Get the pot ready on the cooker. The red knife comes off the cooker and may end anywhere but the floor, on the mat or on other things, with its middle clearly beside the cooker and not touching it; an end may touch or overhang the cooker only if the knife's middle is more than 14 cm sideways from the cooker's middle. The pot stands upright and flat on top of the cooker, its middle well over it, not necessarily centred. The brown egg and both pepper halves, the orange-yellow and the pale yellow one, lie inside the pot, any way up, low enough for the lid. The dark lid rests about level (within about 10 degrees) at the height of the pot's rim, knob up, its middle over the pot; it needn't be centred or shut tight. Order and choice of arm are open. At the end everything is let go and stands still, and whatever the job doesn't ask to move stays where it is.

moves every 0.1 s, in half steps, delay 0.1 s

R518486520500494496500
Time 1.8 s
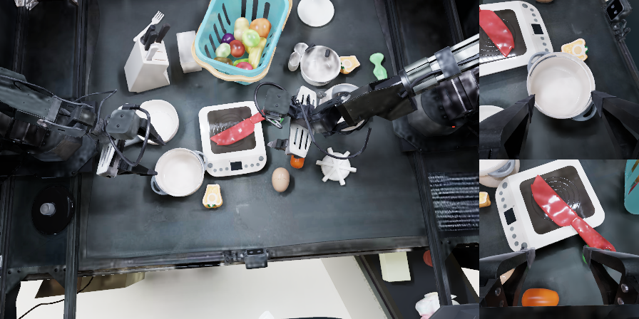C577 R518690309444582511478498402062 L457678290571567480485486402062

R535470539501490490500
R529468541499496494500
R531462543497498494500
R539460543499492492500
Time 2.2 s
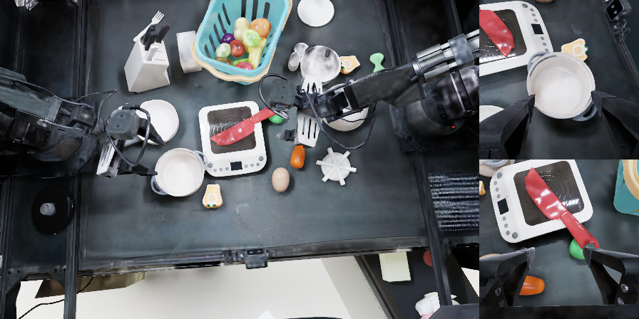C577 R523687314448585509485501401062 L457678290571567480485486402062

R546452554499490490500
R531466539497496494500
R531468537497496494500
R539464541499492492500
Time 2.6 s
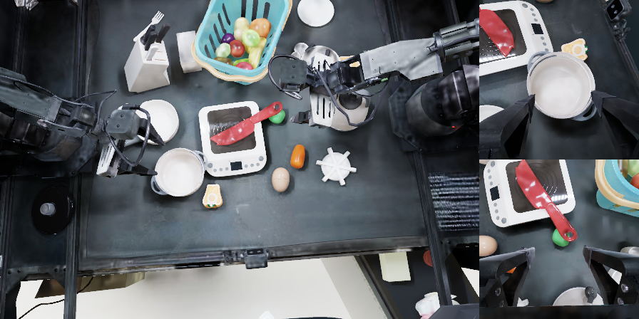C577 R530680322453588506493502400062 L457678290571567480485486402062

R546456554499492490500
R529466539499498494500
R527464536499496494500 L519502512502494504488
R531456541500490494500 L538504521501488508488
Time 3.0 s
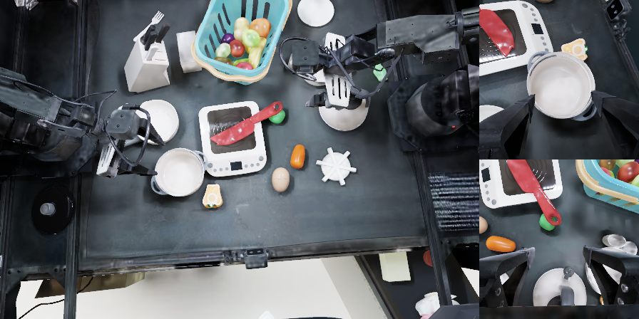C577 R538676329459591504499503400062 L457678290571568480485486402059

R538448555501488492500 L558498531501482508493
R523460542 L546490522502488504500
R523466540499494494500 L554488527504486504500
R531468543499488492500 L568488532503482508500
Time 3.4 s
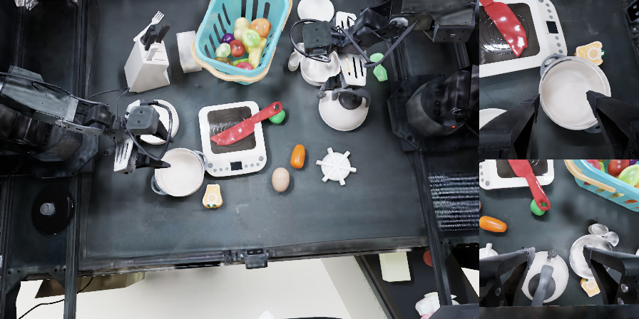C577 R545670336464593502507504400062 L463681294567573486495486401051

R539464557501486490500 L581490541505478510500
R526472544500492494500 L562488531503484506500
R529486541501492492500 L563488533506484504500
R534498545501488490500 L571488538505482508500
